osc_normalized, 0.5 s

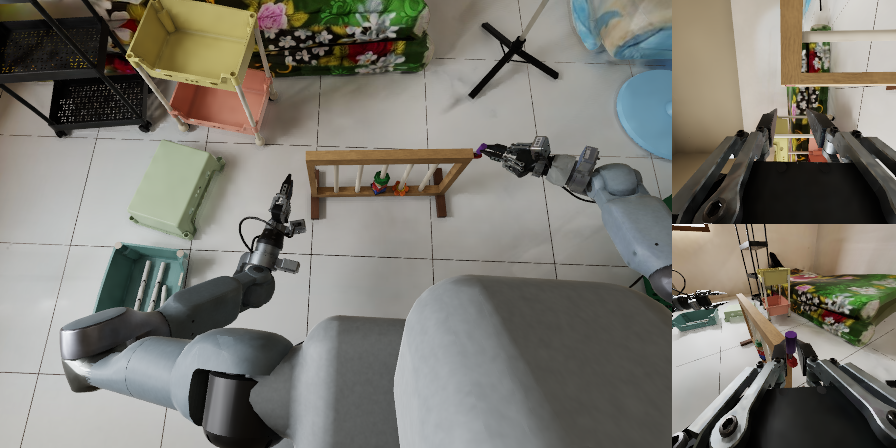R 553 -254 334, 41 86 -30, 90 -43 1, 15. L 449 259 291, 98 -19 0, 0 0 -100, 40. Camera 75 114 1201, 28 1 -96, 6 -100 0

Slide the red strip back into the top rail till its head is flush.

[0.004, 0.002, -0.077, 0.000, 0.002, 0.000, 0.78, 0.000, 0.000, 0.000, 0.000, 0.000, 0.000, 0.20]
